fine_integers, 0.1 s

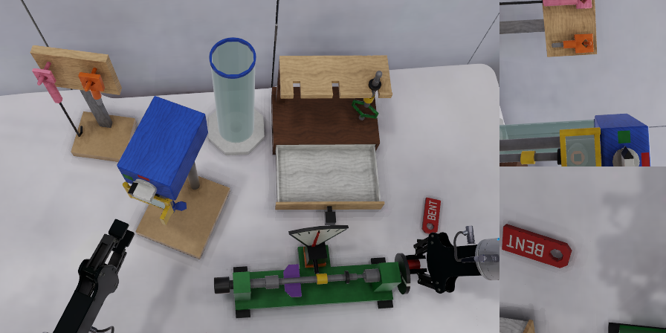R 305 -247 56, 19 49 -85, -98 3 -21, 15. L 333 178 256, 89 -46 0, 0 0 100, 29. Camera 133 33 914, 39 -4 -92, -9 -100 0
30489,-24747,5632,-18706,18238,2913,1495,33340,17817,25608,13968,8533,8534,2882

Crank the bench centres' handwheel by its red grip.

30468,-24747,5613,-18702,18263,2919,923,33349,17827,25604,13973,8534,8538,2958
